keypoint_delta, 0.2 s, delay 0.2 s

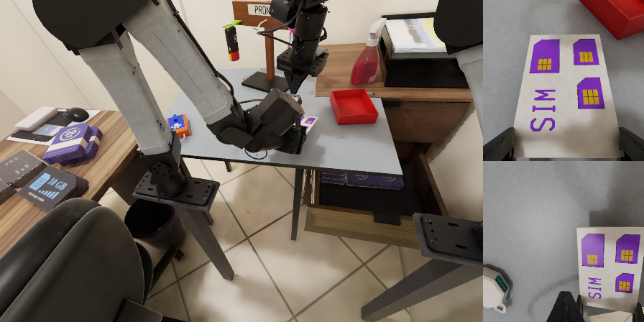R 99 319 536, -13 98 11, 77 18 -62, 0. L 79 398 448, 51 57 65, 82 -10 -56, 67. Camera 438, -10 73 68, 99 14 0

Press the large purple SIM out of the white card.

R485552515532506473535499475 L500539504453503538520485490
